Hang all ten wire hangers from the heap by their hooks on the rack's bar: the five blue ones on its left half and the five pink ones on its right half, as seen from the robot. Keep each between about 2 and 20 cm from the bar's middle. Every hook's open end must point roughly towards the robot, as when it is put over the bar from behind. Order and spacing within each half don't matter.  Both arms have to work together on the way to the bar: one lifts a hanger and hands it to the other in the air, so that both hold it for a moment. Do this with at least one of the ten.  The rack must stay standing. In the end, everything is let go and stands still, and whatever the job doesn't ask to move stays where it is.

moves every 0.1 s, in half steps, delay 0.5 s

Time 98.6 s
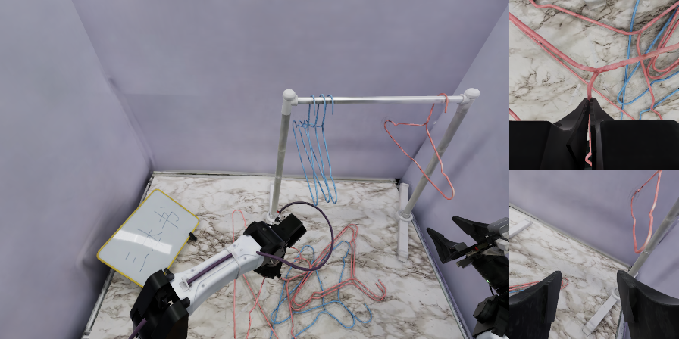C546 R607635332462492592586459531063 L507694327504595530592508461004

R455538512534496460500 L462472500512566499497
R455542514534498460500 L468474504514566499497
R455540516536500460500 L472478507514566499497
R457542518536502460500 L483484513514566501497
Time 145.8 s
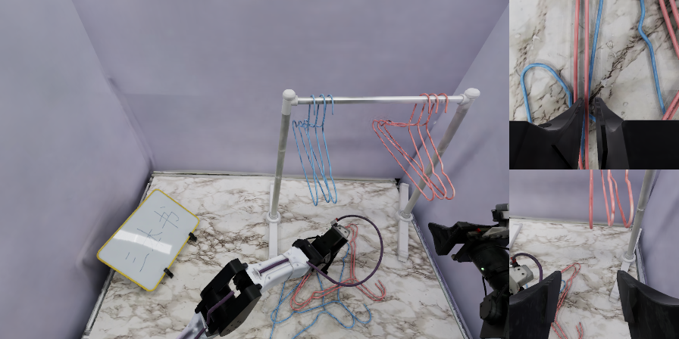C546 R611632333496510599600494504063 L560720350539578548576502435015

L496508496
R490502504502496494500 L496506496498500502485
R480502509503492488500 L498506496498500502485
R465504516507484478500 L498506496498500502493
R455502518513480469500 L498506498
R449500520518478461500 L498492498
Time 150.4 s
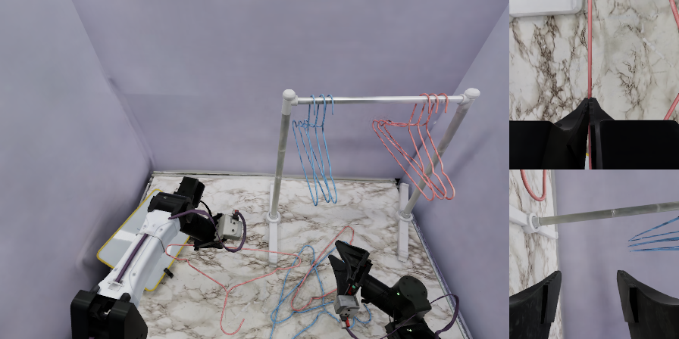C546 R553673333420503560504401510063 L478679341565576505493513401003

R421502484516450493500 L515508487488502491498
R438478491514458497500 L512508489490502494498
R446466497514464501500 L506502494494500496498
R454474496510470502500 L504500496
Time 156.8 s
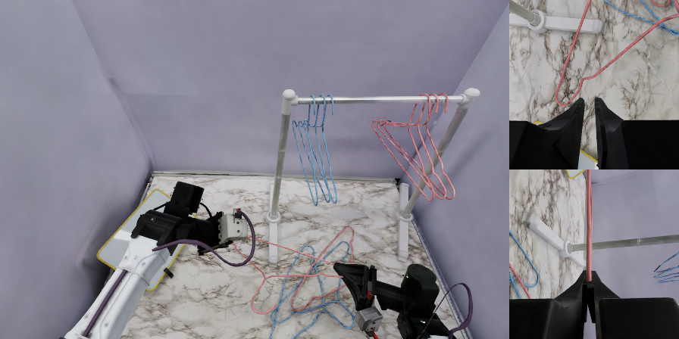C546 R558679324409514538499405532004 L486667338567569528514525404015

R571498475456532510497 L546520538512472493500
R575498478461536512497 L548524538510472494500
R577496480464538510497 L550530540508474494500
R579490480470542509497 L552534538508474494500
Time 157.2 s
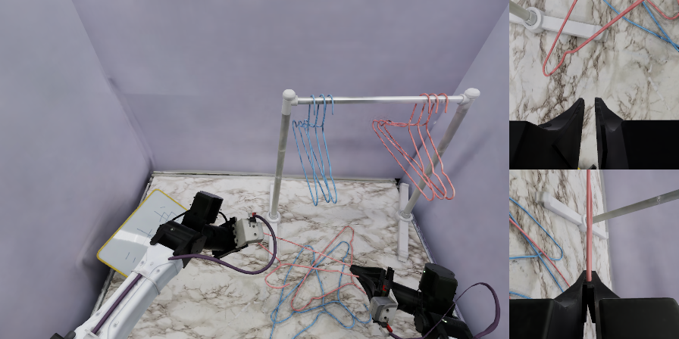C546 R570679323416522550510415553004 L494674339564569534523525406015

R581484486472544507497 L552534538506474494500
R584478490478546507497 L554530536508474494500
R584476494480546509497 L554526538508474492500
R558484495484534509497 L538516534508480492500
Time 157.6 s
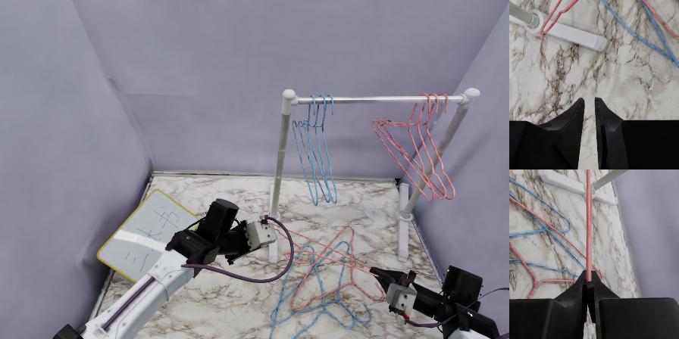C546 R583678321427528562526427563004 L501678340561568540532525409015

R558480499486536509497 L538516532508480492500
R564476503488538509497 L542516534508480492500
R581462510490548506497 L554522532506478494500
R589452516494554504497 L561526529504478494500
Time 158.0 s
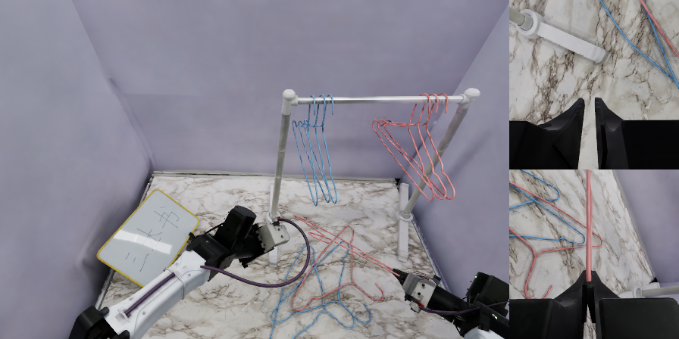C546 R597675320443534575542434562004 L508685342557569544540523411015

R579446524492554506497 L562520533504478492500
R573440527492556508497 L566502541507476488500
R556428537490556510497 L572486549511476483500
R540422544491556514497 L576482548511476483500
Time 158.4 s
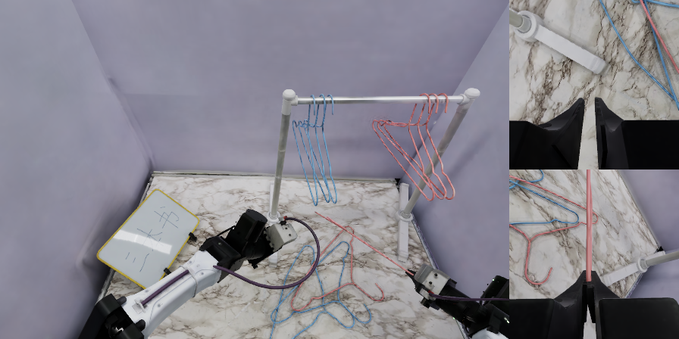C546 R606674320456537582557441558004 L514690343555569547546522414015

R512422551489552521497 L574482545509478484500
R501422554489552523497 L570484543507480486500
R500436544491544520497 L556480537507482486500
R490438543493540520497 L552478536507484488500
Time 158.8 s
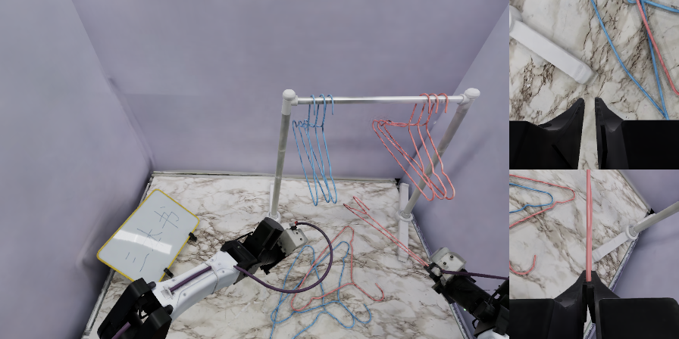C546 R615668323476542588572448545004 L521699344550573547553518417015

R482442539493536522497 L550478534507484488500
R468440542493534522497 L556480533507486488500
R456434546495530524497 L556484531504486490500
R460434546495532524497 L553486530504486490500
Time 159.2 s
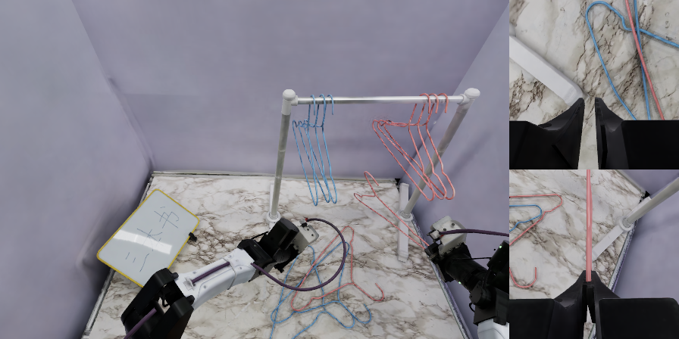C546 R611658332485546587584459536004 L530701346548572549559515420015

R464434546497532524497 L551486528502486490500
R481450531499526516497 L537486522504488492500
R483448531501524516497 L535488520502488494500
R484442537503524518497 L537490522502488494500
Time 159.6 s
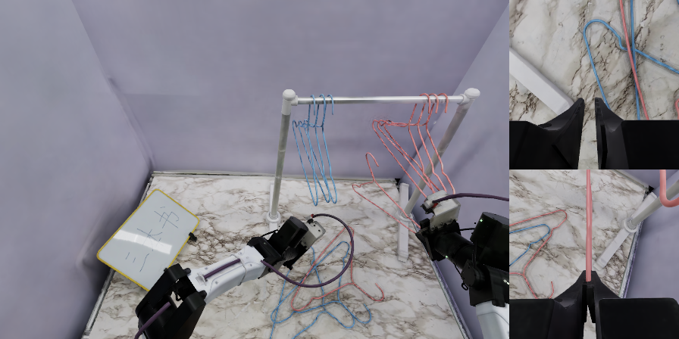C546 R604651339489550586591470529004 L536702348548572551563512423015

R474426551507524520497 L545490526502488494500
R478438541509518516497 L537490522504490494500
R488438541513518515497 L535494518502488496500
R500430544517518513497 L537494518500488496500
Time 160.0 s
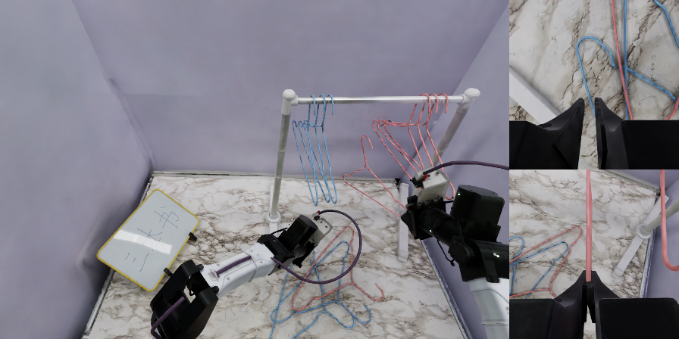C546 R596645346491552585596482522004 L542703350548572551566508425015

R503412556521518515497 L545494524500488494500
R505400558527514513497 L549502524500488494500
R506404546527512511497 L545510520498488496500
R508410534524508507497 L539512518498488498500
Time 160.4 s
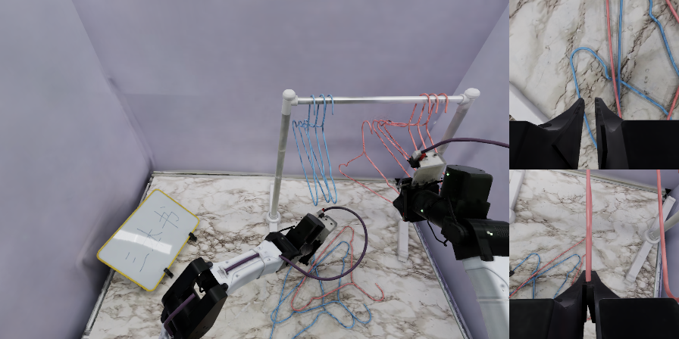C546 R591638353491551586598491515004 L546704351547572550568506427015

R513416519522508503497 L535512518500488498500
R516426509520506499497 L529512517500490500500
R516438501518504499497 L525510517502490500500
R518446499516504497497 L523506517502492500500
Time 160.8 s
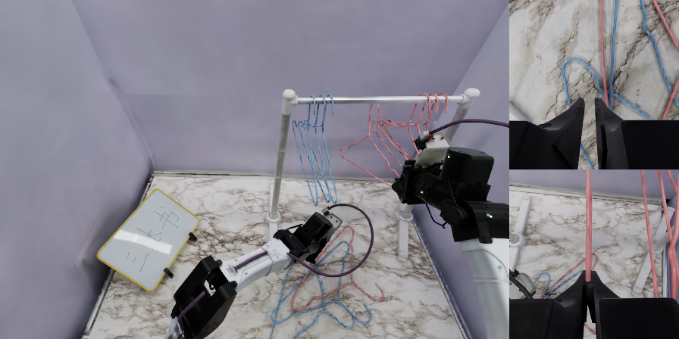C546 R591628362493544590600498508004 L553706353547573549571502430015

R520454499514504497497 L517502515504492500500
R520458497514504497497 L515500515506494500500
R520464493512502497497 L513500515506494500500
R520464489514502497497 L513500515506494500500
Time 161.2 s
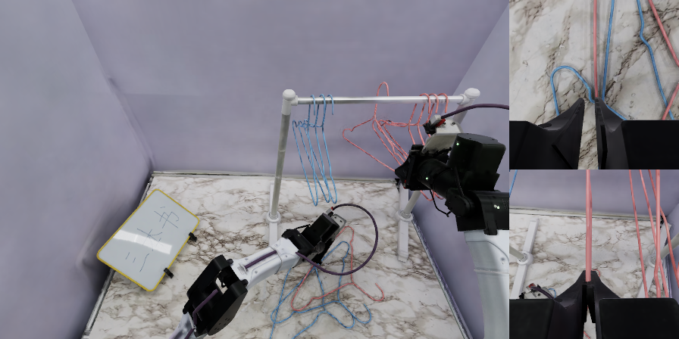C546 R591619365493537593600500507004 L557710354545576548573500432015

R521462485516502497497 L513502515506496500500
R517460483516500497497 L513502515506496500500
R513458483516500497497 L511496516508496498500
R509452486518500495497 L513490515508496498500
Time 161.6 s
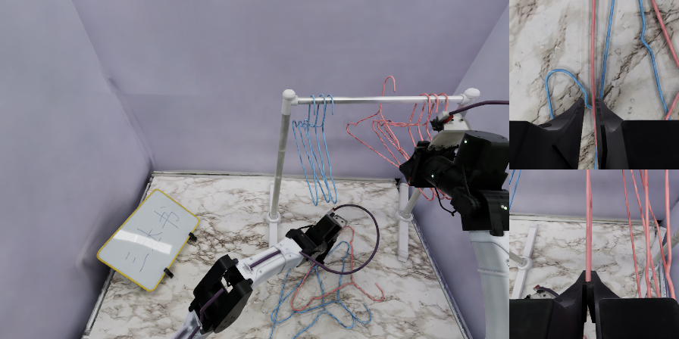C546 R593616365495535594600500506004 L558713354543577547574499433015

R505454488518500495497 L511486516508496496500
R507454488518500495497 L511486516510496498500
R507454488518502495497 L511486516510496498500
R507454488518502495497 L511486516510496498500
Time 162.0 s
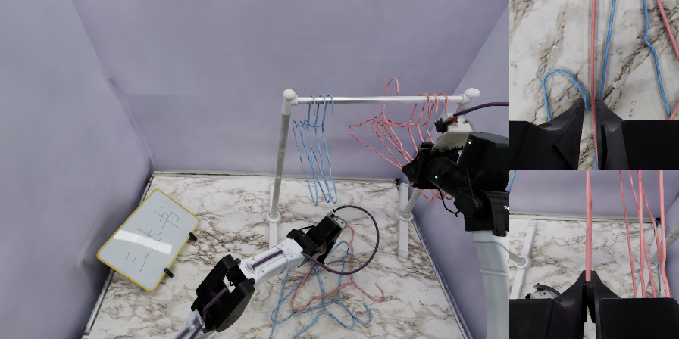C546 R595617364495536593600501505004 L558715354542578546575499433015

R508458490516502495497 L513486513508498496500
R506468496512502495497 L511488512506498496500
R506486502506502496497 L508492510
R504500508 L506496506
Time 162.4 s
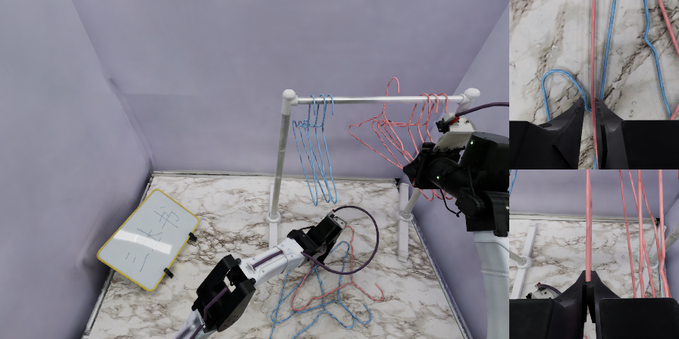C546 R595617364494535593600501506004 L558715354541578547575500434015

R502506506 L504500504
R502508506
R502508506
R502508506
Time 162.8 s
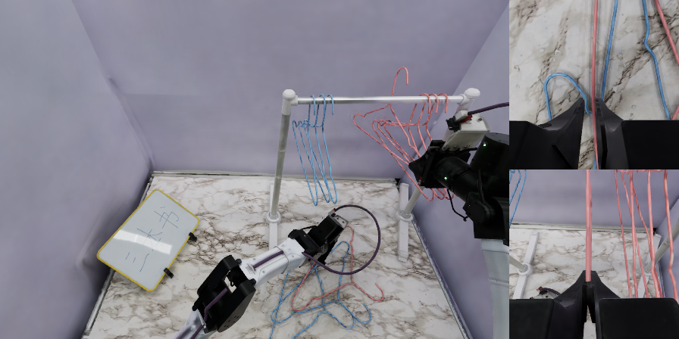C546 R595611362495528596600500505004 L559713355542577549576501435015

R500508506
R500506506
R500506504
hold
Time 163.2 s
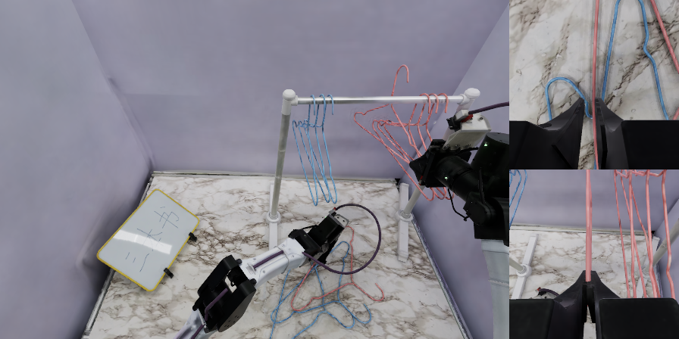C546 R595611362495527596600499506004 L560713356542576550576501435015

hold
R498496496
R498496496
R498496496
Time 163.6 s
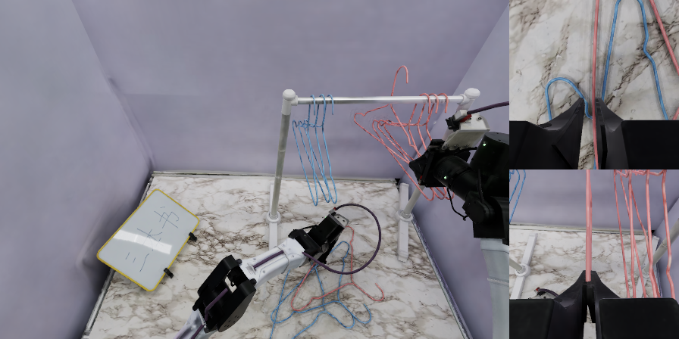C546 R596612363495528596600499505004 L560713356542576550576501435015

R498496496
R498498496
hold
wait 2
R510502490498498500497 L500510496
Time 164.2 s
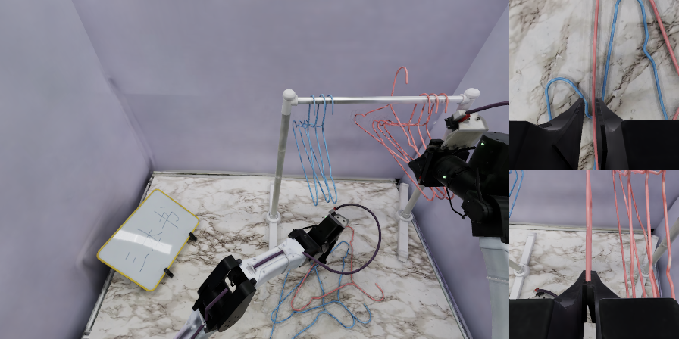C546 R596611363496528596600498505004 L560713356542576550576501435015

R517500481498496498497 L502518494498500504500
R527498473498496496497 L502528494
R532494466 L502534494496500506500
R532484464504498494497 L502530496
R528476465508498494497 L502520498
R515480469510496496497 L504510500500500502500
R505492478510494496497 L504506502
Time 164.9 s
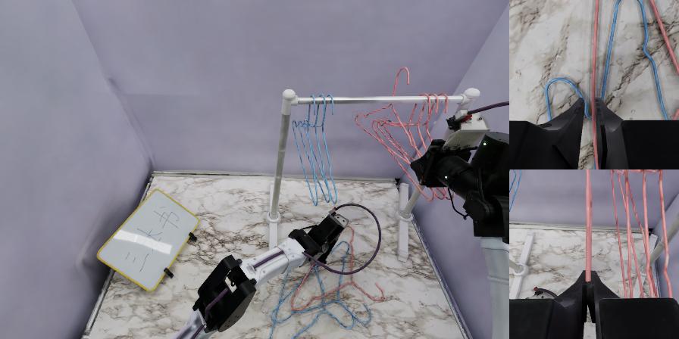C546 R598612362497530595600498504004 L560715356542576550576501435015

R497516482510494498497 L504506502
R495532488512494497497 L504504502
R500540494516496499497 L506496502
R500532498520496497497 L506494502
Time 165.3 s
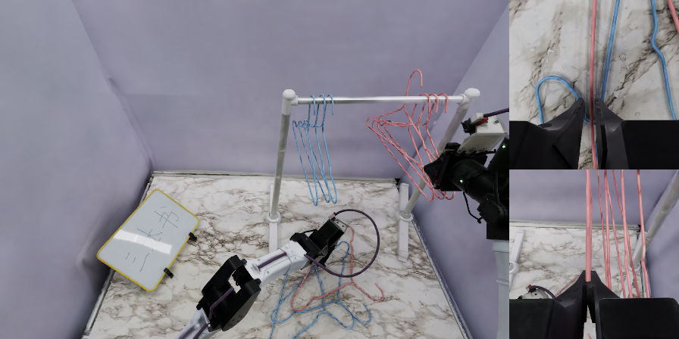C546 R605610359500529596600496502004 L559720355540578548576502435015

R502524506526496499497 L504494502
R500520510530496499497 L504494502
R501520514528496499497 L504496502
R499514516526498499497 L504496502
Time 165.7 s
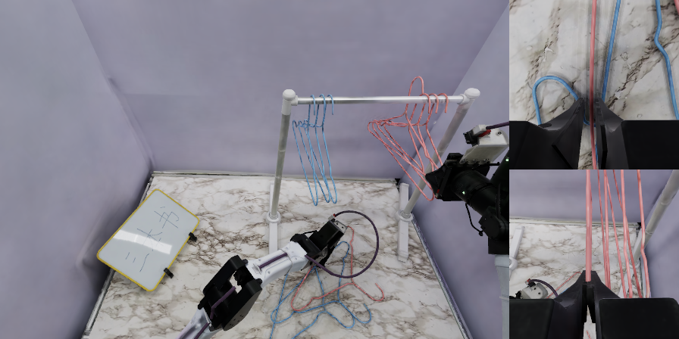C546 R604618355499529596600496503004 L559722355539579547576502435015

R499506516524498501497 L502496502
R499500512520498501497 L502496502
R496502508514498503497 L500496502
R496502504512496503497 L500496502
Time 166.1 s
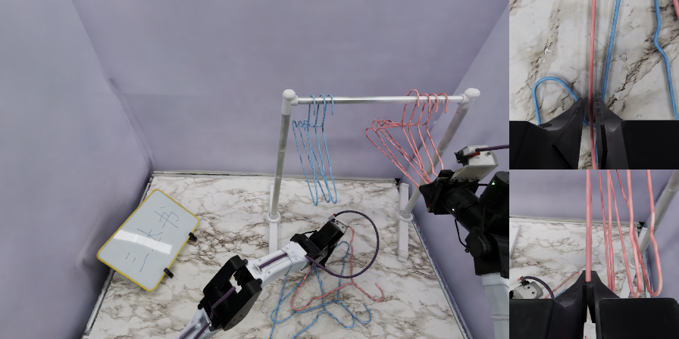C546 R604626355499523597600494503004 L559722355539579547576502435015

R494506502510496504497 L500498502
R494510502508496504497 L500496502
R494512502506498504497 L500496502
R496512500504498504497 L500498502
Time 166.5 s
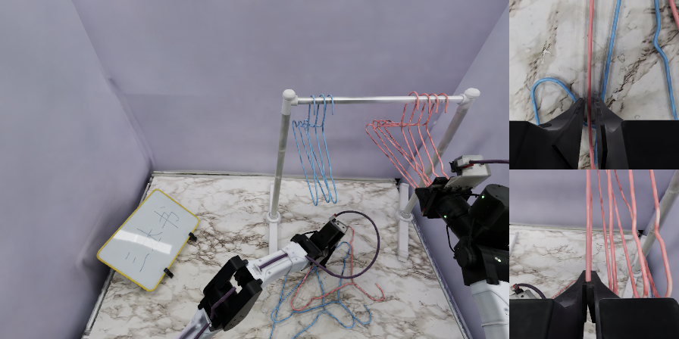C546 R605629357499516599600494502004 L560721355540578548576502435015

R494510500
R494508498
R494508498
R494508498
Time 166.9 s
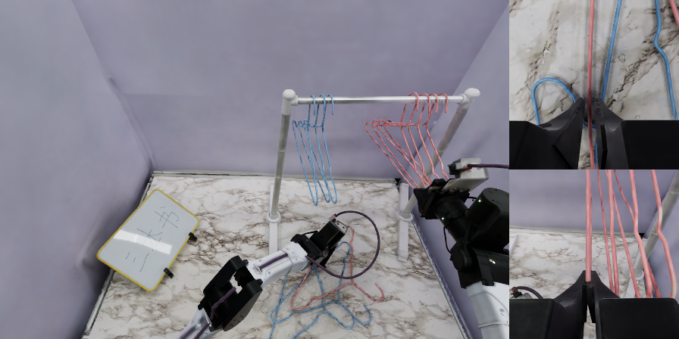C546 R605630357499514599600494502004 L560721355539578548576502435015

R494508498
R496506498
R496504500
R496504500
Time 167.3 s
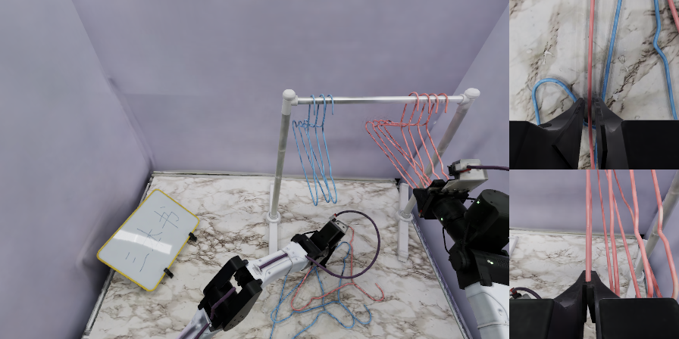C546 R605631358499513599600494502004 L560721355540578548576502435015

hold
hold
hold
hold
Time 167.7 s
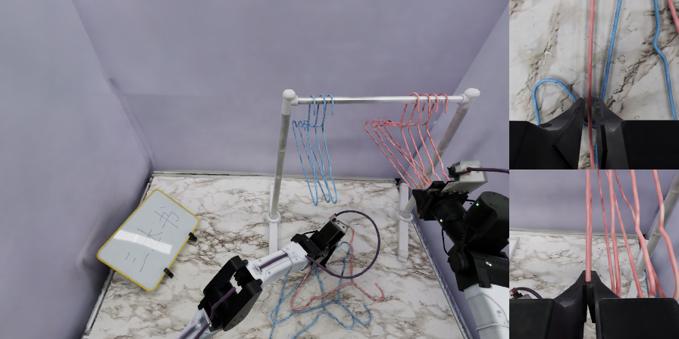C546 R604631357498513599600495502004 L560721355540578548576502435015

hold
hold
hold
R502502500500500498515 L498500500498500502486
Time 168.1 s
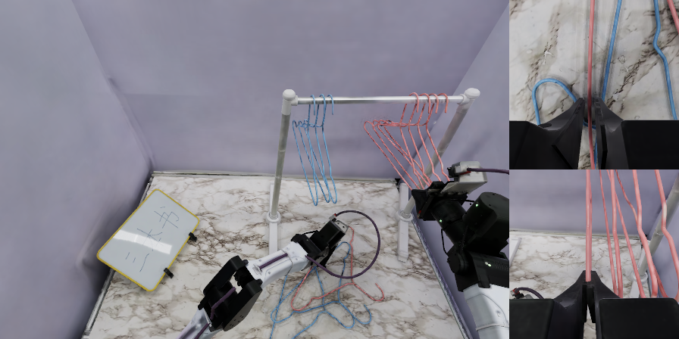C546 R604631357498512599600496503004 L560721355540578548576502435015

R502502500500500498515 L498500500498500502486
R502502500500500500514 L498500500498500502492
L496502496
L496502496
L496502496
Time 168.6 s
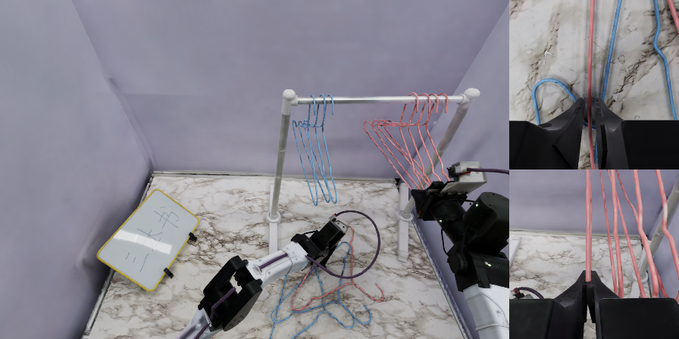C546 R604631357497512599600496503004 L560721355540578548576502435008

L496502496
R503500476 L496502496
R504502452 L496502496
R502504424502500498500 L496490496
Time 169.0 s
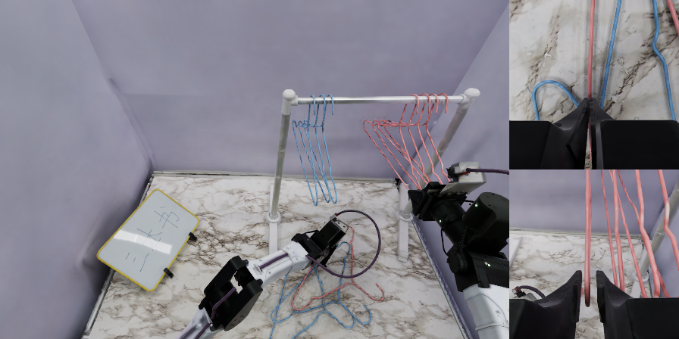C546 R604632357497512599600496504018 L560721355540578548576502435004

R498504410 L496478496
R494512420498496498500 L496474496
R475536441499484488500 L492448496500502498497
R456560460501474480500 L488424497500504496497
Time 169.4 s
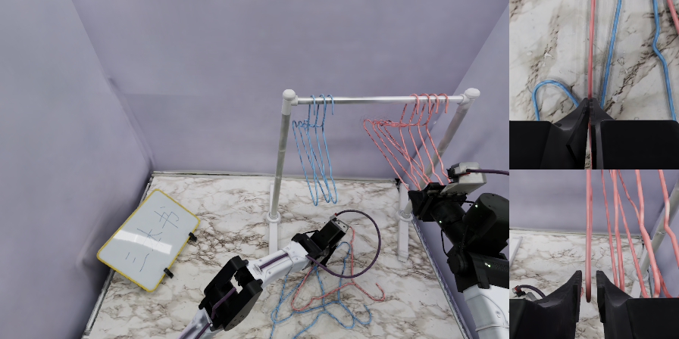C546 R604632355497512599600496503018 L560721355540578548576502435004

R447572478501470474540 L472406491500510492497
R447550488509470472540 L455386484502516490497
R452522496515472471534 L447374486503520486497
R452518500517472471507 L433386487505524484497
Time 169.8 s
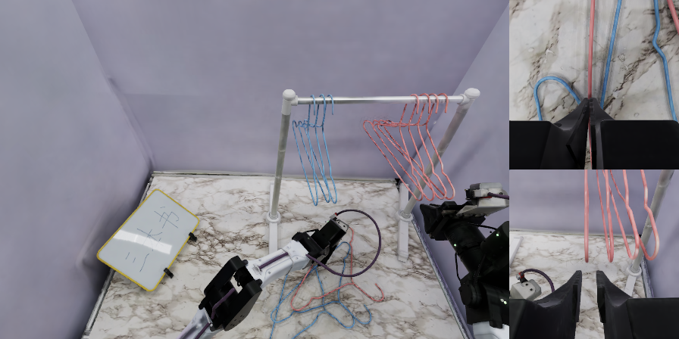C546 R604629341498505600600493502018 L560720355538580547576503435004

R452518502517472471500 L429408487503528482497
R454520502517472471500 L425438480501530482497
R454522502517472471500 L429448479503534480497
R454522502517472471500 L433448479505536478497
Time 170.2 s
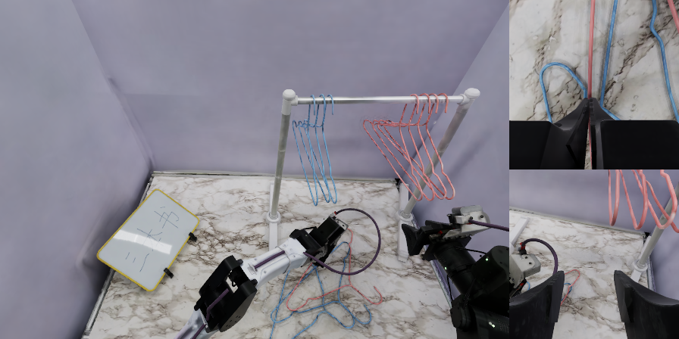C546 R597641337486506599597482515059 L554712352539581543573502431004

R452522502517474471500 L441444479507538476497
R452522504517474471500 L443434481507540474497
R452524504517474471500 L441432479507540474497
R456522504517474471500 L441436477507540476497
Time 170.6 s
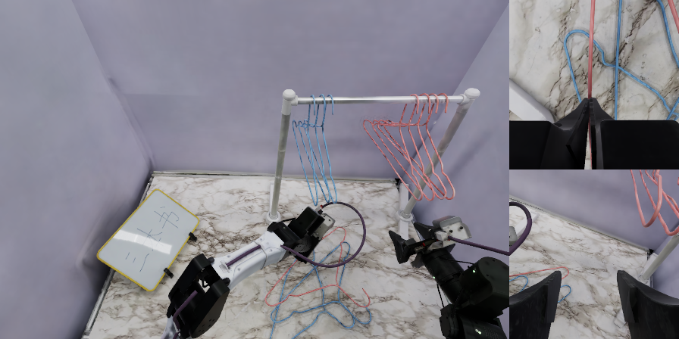C546 R591645336474502597592469525063 L540704348545582536566497425004

R454524502517474471500 L438436469505542480497
R452526500517474471500 L436436463501546482497
R454528500517476473500 L440442459499544486497
R452534500517474471500 L434452451497548486497
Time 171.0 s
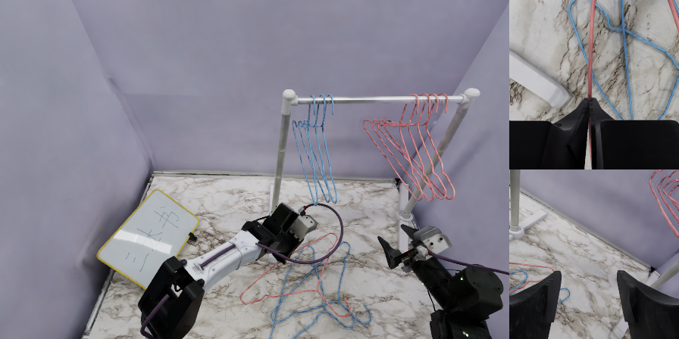C546 R585650336462499592583456534063 L528700346554579528555492417004

R450536498518472467500 L427456445499552488497
R458530500515476473500 L446462451499546488497
R454534498517476471500 L442464449501550486497
R450538496518474467500 L439466445503554484497
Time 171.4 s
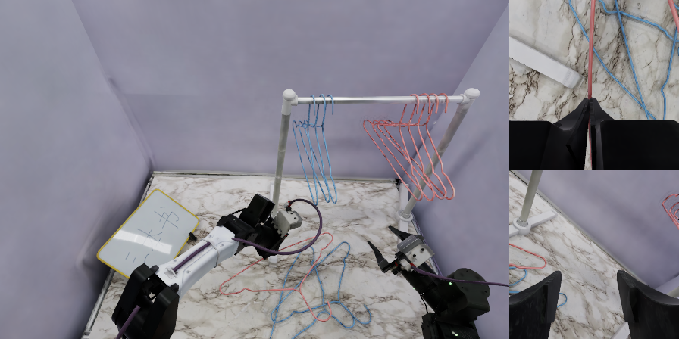C546 R579654336450497587572443540063 L517692344563575521541490410004

R458534496515480473500 L456466454503546484497
R456540494515478471500 L452462456505546482497
R455542490519478469500 L454460454505548482497
R445550485522474463500 L454464452505548480497
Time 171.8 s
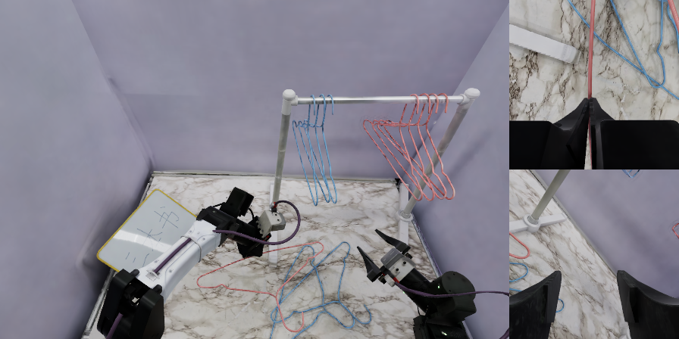C546 R573658335440497580559431542063 L506689340565575508525488404004

R441556479524472461500 L452472456503542482497
R445554473526474459500 L474480461499532484497
R447552470530476459500 L494484466497524486497
R450552464532478458500 L509484476495514486497
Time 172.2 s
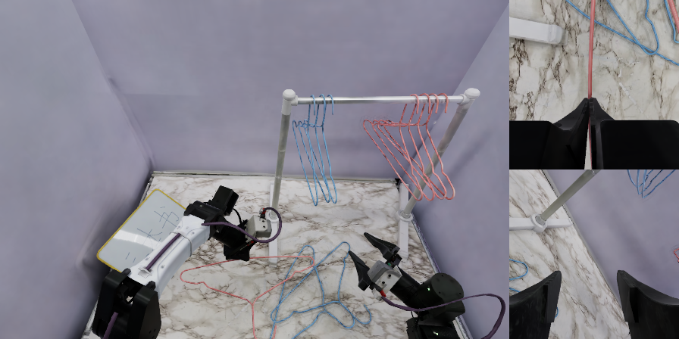C546 R567663333432499573544420541063 L497688336567574495506488401004

R452550458532478458500 L511488481495508486497
R450546458534476462500 L511490485493506486497
R448548460530476463500 L513490487493504486497
R440554469523470469500 L511490487493502488497
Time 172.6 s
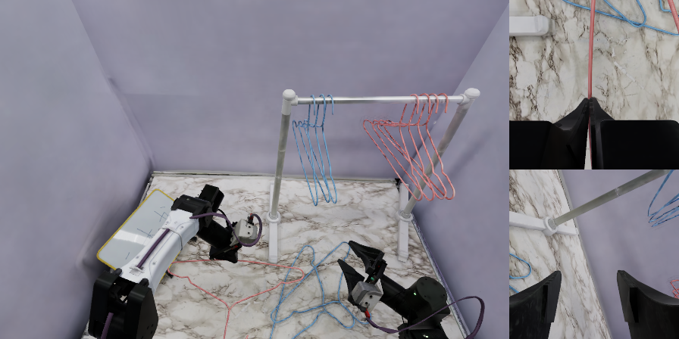C546 R559670329422504563523409534063 L489686333567573487491491401004

R435546477517464475500 L508492492496500492497
R429538489509458486500 L504496496498500494497
R428530495502454492500
R440506495504462500500
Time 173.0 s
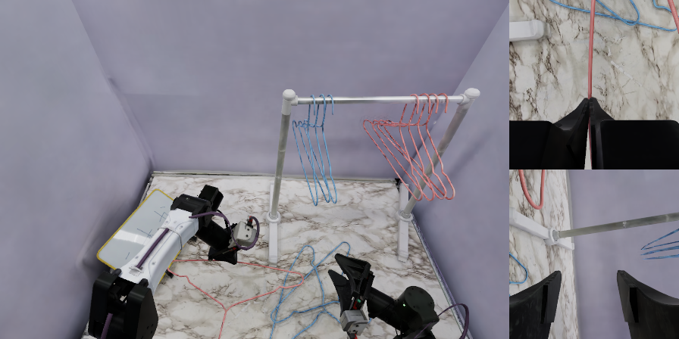C546 R550675322415507552503402518063 L490685331568572485487491401004

R446480497508466504500
R450464496512470507500
R450474498508472506500
R456488500502476504500
